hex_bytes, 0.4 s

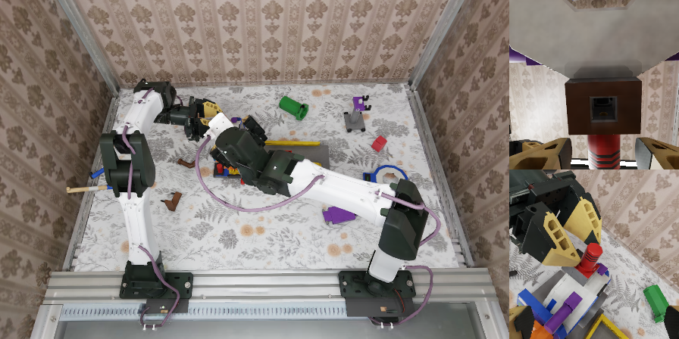R -76 669 479, -31 41 86, 76 -43 48, 79. L -127 736 577, 99 13 -6, 7 -2 100, 39. Camera 948, -3 87 49, 100 3 0

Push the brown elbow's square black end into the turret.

8008008008008008002517FD80176A8047F780D92E
